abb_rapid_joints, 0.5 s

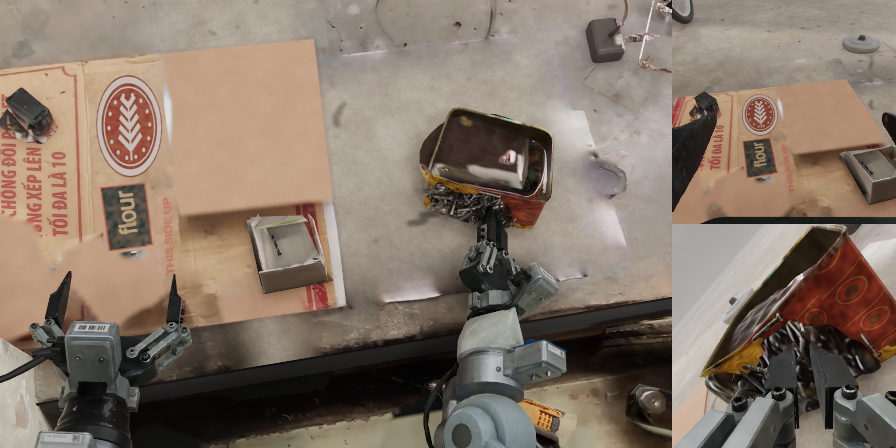R joints -71 79 2 75 55 40 16, 506 -205 62, 95 -25 -19, -31 -70 -65, 12. L joints 102 -73 -33 -127 -12 12 1, 418 223 263, 95 -13 -28, -15 -99 -4, 101. Camera 108 53 1078, 38 -5 -92, -14 -99 0
T_ROB_R: MoveAbsJ [-71.2,79.4,1.8,75.3,55.5,39.8,15.9], vmax, fine, tool0;
T_ROB_R: g_MoveTo 11.6;
T_ROB_L: MoveAbsJ [102.1,-72.9,-33.4,-127.3,-12.3,12.5,0.9], vmax, fine, tool0;
T_ROB_L: g_MoveTo 101.4;

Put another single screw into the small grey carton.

T_ROB_R: MoveAbsJ [-70.9,79.4,1.9,75.1,55.6,39.6,15.9], vmax, fine, tool0;
T_ROB_R: g_MoveTo 9.6;
